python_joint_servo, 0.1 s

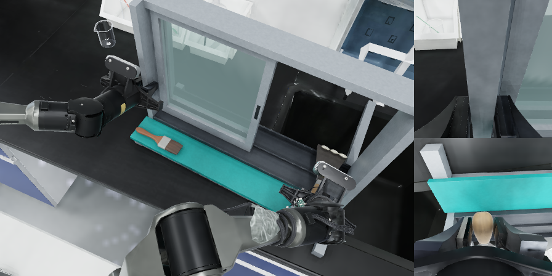R joints -51 108 -73 30 43 -61, 334 -574 99, 51 -3 -86, 12 99 4, 26. L joints -58 130 -106 72 47 -94, 440 -106 169, 91 -9 -41, -10 -100 0, 15. Camera -34 -440 817, 51 18 -84, 39 -92 4
right.servo_j([-0.891, 1.885, -1.283, 0.532, 0.756, -1.057])
right.gripper.move(0.026)
left.servo_j([-1.006, 2.273, -1.859, 1.249, 0.827, -1.644])
left.gripper.move(0.015)

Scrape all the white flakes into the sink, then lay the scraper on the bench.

right.servo_j([-0.806, 1.853, -1.297, 0.448, 0.757, -0.924])
right.gripper.move(0.000)
left.gripper.move(0.000)
